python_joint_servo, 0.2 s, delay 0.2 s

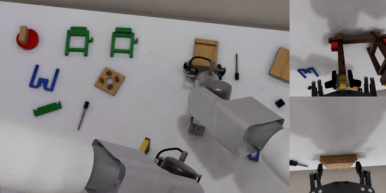R joints 83 13 -118 -61 -49 -8 38, 644 -55 20, 65 0 -76, -1 100 -1, 71. L joints -122 11 127 -117 12 -5 -43, 345 -16 105, 33 -10 -94, 29 96 0, 23. Camera 188 36 993, 33 5 -94, 16 -99 0
right.servo_j([1.454, 0.234, -2.055, -1.060, -0.851, -0.141, 0.670])
right.gripper.move(0.071)
left.servo_j([-2.121, 0.195, 2.222, -2.038, 0.209, -0.088, -0.754])
left.gripper.move(0.023)

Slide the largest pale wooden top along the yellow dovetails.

right.servo_j([1.451, 0.233, -2.055, -1.057, -0.851, -0.145, 0.666])
right.gripper.move(0.068)
left.gripper.move(0.020)
